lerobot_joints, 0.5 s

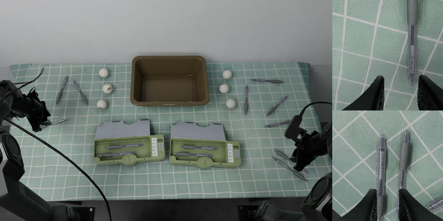R joints -37 86 -45 2 53 -88, 194 -436 93, -1 -1 -100, 79 -62 0, 19. L joints 27 112 -75 -8 58 -79, 343 426 85, 2 -8 -100, 96 29 -1, 28. Camera 4 12 871, 42 -2 -91, -2 -100 1
{"right_j1.pos": -37.3, "right_j2.pos": 85.8, "right_j3.pos": -44.7, "right_j4.pos": 1.7, "right_j5.pos": 52.8, "right_j6.pos": -87.9, "right_grip.pos": 19, "left_j1.pos": 26.9, "left_j2.pos": 111.6, "left_j3.pos": -74.5, "left_j4.pos": -7.6, "left_j5.pos": 58.1, "left_j6.pos": -78.9, "left_grip.pos": 28}

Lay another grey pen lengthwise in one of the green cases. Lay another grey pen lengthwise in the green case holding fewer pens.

{"right_j1.pos": -42.6, "right_j2.pos": 88.7, "right_j3.pos": -48.6, "right_j4.pos": 2.4, "right_j5.pos": 54.5, "right_j6.pos": -91.2, "right_grip.pos": 18, "left_j1.pos": 29.2, "left_j2.pos": 113.9, "left_j3.pos": -79.1, "left_j4.pos": -6.6, "left_j5.pos": 60.7, "left_j6.pos": -78.4, "left_grip.pos": 28}
